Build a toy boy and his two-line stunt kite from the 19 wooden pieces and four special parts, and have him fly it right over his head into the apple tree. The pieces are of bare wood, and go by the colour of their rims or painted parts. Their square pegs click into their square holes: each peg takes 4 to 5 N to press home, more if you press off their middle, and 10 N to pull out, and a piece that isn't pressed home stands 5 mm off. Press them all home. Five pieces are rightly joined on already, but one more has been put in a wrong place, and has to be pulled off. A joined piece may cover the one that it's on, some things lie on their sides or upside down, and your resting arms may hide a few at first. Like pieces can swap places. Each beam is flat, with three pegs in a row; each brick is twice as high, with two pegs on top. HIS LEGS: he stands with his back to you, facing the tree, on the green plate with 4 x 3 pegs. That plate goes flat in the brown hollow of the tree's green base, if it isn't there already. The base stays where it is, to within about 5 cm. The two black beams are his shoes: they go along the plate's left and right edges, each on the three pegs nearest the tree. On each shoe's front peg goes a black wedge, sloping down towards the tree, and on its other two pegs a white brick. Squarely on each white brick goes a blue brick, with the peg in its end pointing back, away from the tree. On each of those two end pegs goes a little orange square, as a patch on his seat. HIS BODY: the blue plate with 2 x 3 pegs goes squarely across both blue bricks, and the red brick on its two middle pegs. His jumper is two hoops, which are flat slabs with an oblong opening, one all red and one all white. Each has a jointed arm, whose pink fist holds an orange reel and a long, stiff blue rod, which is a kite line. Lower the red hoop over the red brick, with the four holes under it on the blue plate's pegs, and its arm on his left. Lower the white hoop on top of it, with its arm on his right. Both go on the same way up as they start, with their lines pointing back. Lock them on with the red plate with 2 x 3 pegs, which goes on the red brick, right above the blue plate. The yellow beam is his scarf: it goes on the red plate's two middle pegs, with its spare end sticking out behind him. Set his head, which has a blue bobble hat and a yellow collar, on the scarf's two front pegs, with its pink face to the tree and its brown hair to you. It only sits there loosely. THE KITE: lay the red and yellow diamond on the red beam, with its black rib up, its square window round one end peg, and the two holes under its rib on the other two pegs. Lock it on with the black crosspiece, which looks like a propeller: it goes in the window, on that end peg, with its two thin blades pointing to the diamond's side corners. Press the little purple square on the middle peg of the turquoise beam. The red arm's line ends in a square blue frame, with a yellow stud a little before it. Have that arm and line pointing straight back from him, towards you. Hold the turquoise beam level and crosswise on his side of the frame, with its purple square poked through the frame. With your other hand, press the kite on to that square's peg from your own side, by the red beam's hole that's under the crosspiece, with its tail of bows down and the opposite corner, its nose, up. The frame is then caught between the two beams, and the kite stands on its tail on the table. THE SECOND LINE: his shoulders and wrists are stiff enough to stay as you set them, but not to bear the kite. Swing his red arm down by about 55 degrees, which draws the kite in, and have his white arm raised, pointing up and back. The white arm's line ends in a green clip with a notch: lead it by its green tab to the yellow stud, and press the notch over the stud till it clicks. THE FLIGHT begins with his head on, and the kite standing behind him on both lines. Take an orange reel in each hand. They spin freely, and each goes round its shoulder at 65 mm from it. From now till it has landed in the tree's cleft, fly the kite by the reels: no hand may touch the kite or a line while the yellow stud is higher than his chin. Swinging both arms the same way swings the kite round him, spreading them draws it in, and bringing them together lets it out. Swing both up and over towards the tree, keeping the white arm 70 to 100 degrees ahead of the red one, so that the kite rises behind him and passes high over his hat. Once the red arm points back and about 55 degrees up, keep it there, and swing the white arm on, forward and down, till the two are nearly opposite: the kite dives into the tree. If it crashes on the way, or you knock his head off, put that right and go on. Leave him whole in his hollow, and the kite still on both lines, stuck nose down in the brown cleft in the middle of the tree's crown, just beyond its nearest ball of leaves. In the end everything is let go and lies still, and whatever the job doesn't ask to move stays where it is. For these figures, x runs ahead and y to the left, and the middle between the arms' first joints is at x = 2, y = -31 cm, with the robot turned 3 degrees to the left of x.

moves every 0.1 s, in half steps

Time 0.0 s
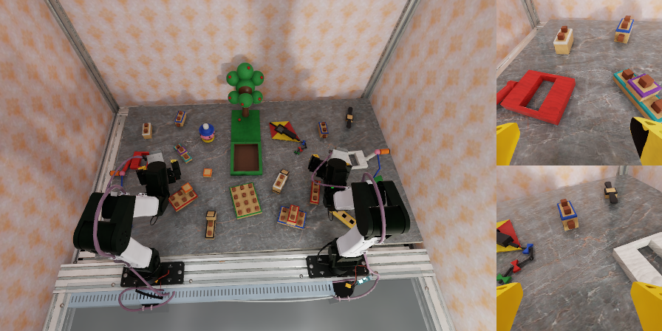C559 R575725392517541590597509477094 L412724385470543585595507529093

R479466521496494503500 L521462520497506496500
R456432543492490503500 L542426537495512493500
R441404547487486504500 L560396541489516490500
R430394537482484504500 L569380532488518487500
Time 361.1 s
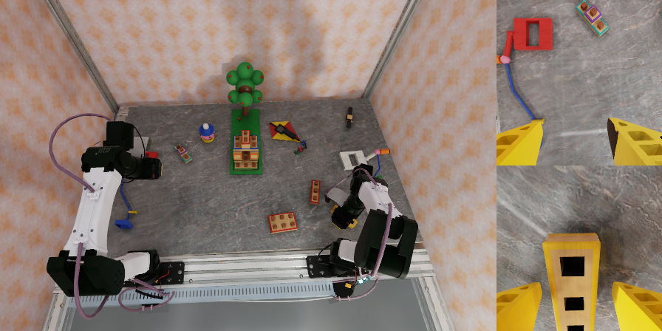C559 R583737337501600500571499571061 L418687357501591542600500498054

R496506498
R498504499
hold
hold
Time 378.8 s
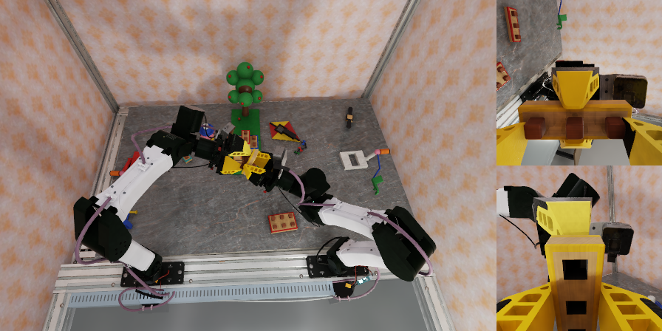C559 R495666352410474535534510594032 L497666352594530486530405500076

R500502500500500500515
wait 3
R513506493
R524510487
R536514482
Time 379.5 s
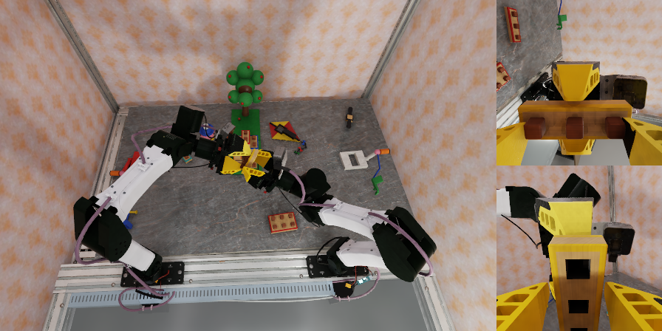C559 R496666352410474535533509594047 L497666352594530486530405500076

R544516479
R536514487
R531516487
R529520487
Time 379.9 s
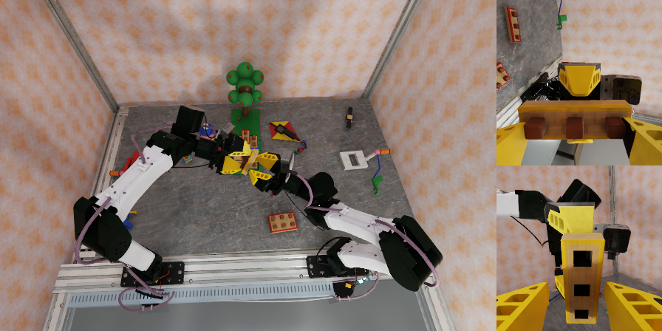C559 R500666349410473534533509594047 L497666352594530486530405500076

R531522487
R525520490
R522520491
R522522491495500497500
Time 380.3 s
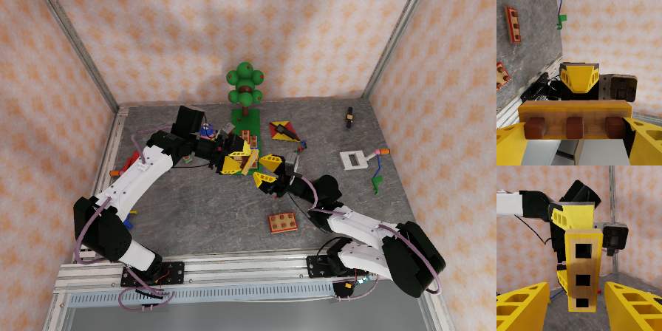C559 R503667348410473534533508594047 L497666352594530486530405500077

R525520490
R525522490
R521526493493502496500
R515528496493502496500
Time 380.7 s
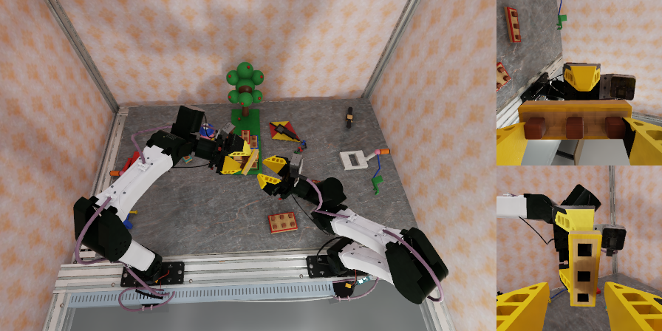C559 R505666347410472533533508594047 L497666352594530486530405500077

R513526497493502496500
R509526500492502494500
R509526500491502496500
R508526502491502496500
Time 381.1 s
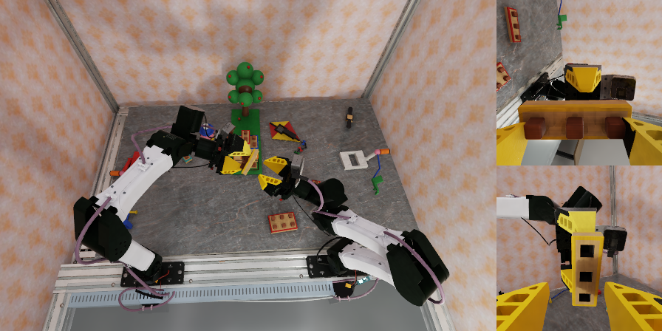C559 R506666346410471533532507594047 L497666352594530486530405500077

R507528504491502496500
R507530504492502494500
R507528504492502494500
R507528504491502496500
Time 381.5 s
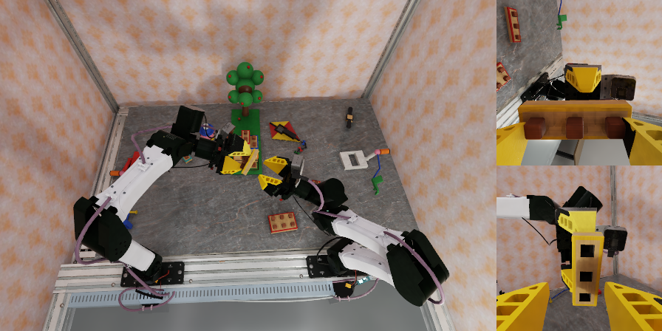C559 R506666346410471532532507595047 L497666352594530486530405500077

R507528504491502496500
R506528505491504496500
R506528505491504496500
R506528505491504496500
R515540519486510488500
R523552534480516481500
R530578548473522473500
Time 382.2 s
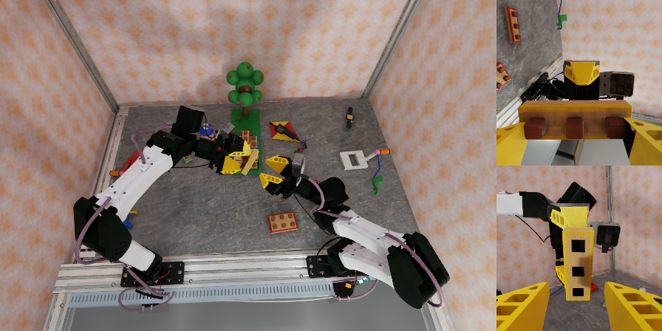C559 R507667348410474535534509594047 L497666352594530486530405500077

R530596553467524468500
R519584538473518473500
R525588535471518472500
R531590536470520470500
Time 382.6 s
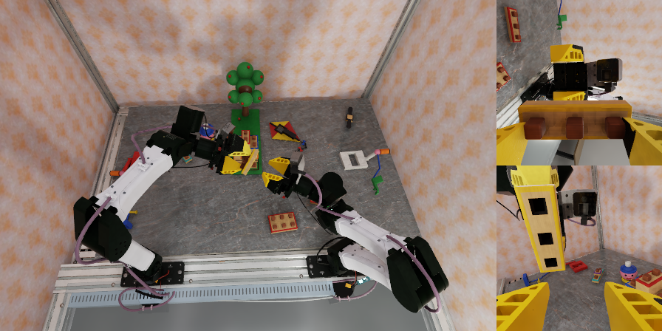C559 R510677353411489544542515589047 L497666352594530486530405500077

R531576531475518474500
R534582526473518473500
R539586524471520472500
R535568520478518478500
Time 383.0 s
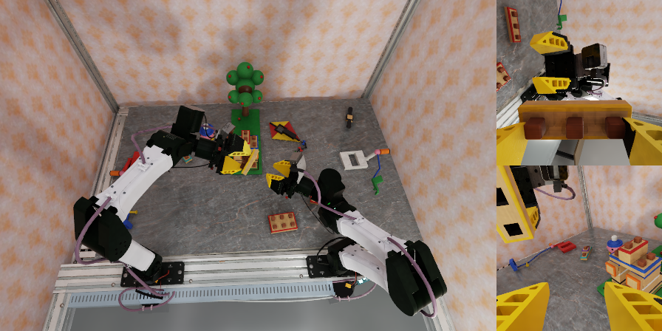C559 R515688358414507551552521583047 L497666352594530486530405500077

R540576518474518476500
R547584514471520472500
R541568512476516477500
R546570507474516476500
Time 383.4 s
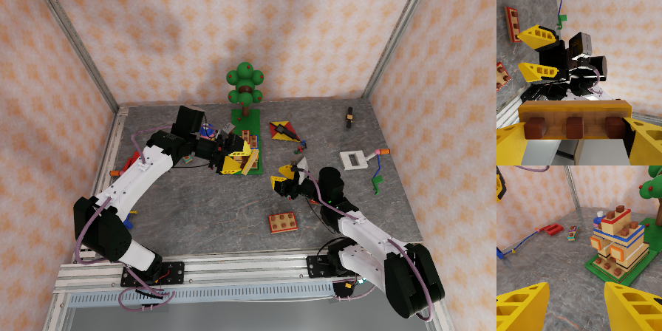C559 R519697360419520555558525577047 L497666352594530486530405500077

R549572504470518474500
R558564513467522472500
R561554521464526469500
R566534533464530469500 L522516500512504508490
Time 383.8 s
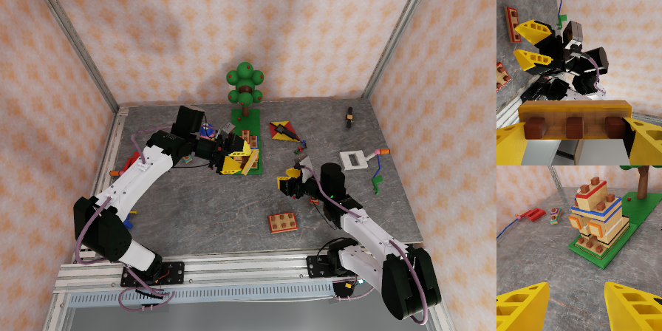C559 R526703363428537559569529566047 L497666352594530486530405500077

R570526539462534468500 L544532502523508516490
R576524536461536465500 L560552501532512525490
R582520528461536465500 L559570503534512530490
R586514516461536465500 L549582500533510537490
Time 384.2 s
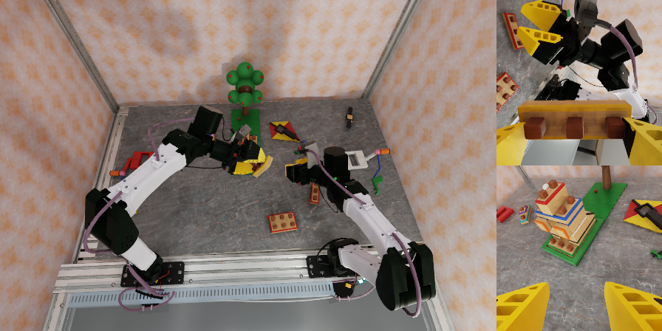C559 R535699372444552564582527550047 L507671350590539483536409482077

R590512507460536464500 L541584498532510538490
R592512494457534465500 L536582495534512539490
R596510487455534464500 L532582494535514538490
R598508473455532464500 L527582491533516537490
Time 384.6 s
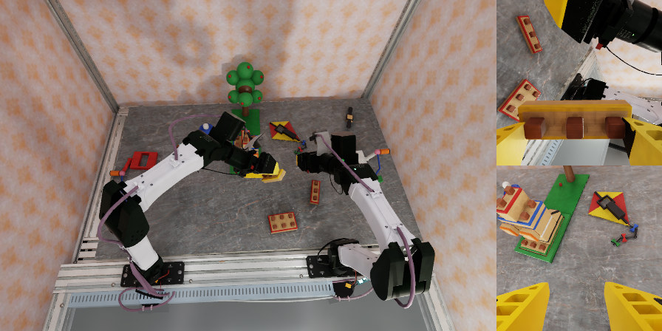C559 R547694376462566565592521532047 L515680348582554483546419463077

R597506463453530463500 L523582489532516538490
R597506448451530464500 L520578487532518538490
R597506439449530463500 L518576487532520538490
R597506426446528464500 L512572484533522537490
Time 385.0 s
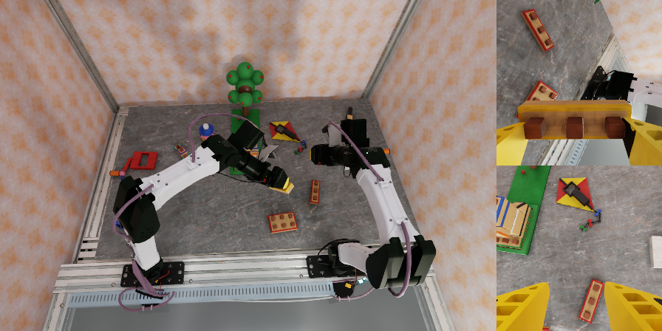C559 R559688374481579558598512516047 L522689345572567484550433445077

R595504418446526464500 L508572484531522536490
R573512425453518472500 L498558490522514531490
R547522436463510479500 L498558490522516531490
R528530449470506488500 L498558490526518533490
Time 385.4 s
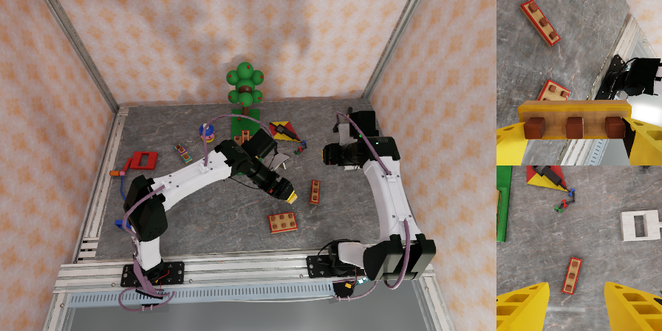C559 R567685369494587549600504506047 L524695342564575486550445433077

R520528461476504490500 L502564483530524535490
R517522470481502493500 L501568476529526537490
R515518474484502492500 L497568479529528537490
R514516476486502493500 L493564483530528538490
